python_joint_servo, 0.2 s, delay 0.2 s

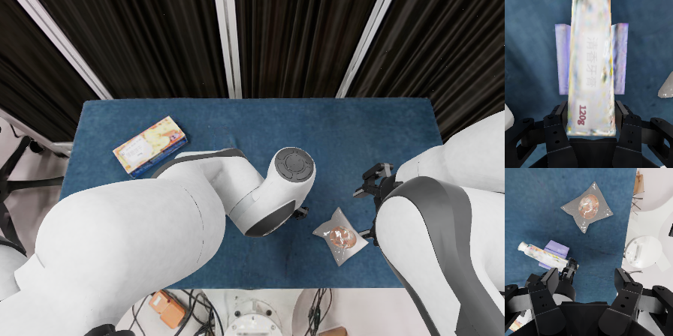R joints 3 -37 -1 -151 13 113 38, 343 -194 308, -1 20 -98, -100 -7 0, 66. L joints -6 15 -29 -137 16 150 -71, 400 -50 75, 0 0 -100, -37 -93 0, 51. Camera 204 10 864, 37 2 -93, 5 -100 0
right.servo_j([0.044, -0.653, -0.010, -2.639, 0.219, 1.974, 0.667])
right.gripper.move(0.066)
left.servo_j([-0.112, 0.270, -0.507, -2.393, 0.271, 2.616, -1.242])
left.gripper.move(0.051)

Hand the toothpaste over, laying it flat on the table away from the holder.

left.servo_j([-0.027, 0.032, -0.595, -2.409, -0.015, 2.460, -0.816])
left.gripper.move(0.011)
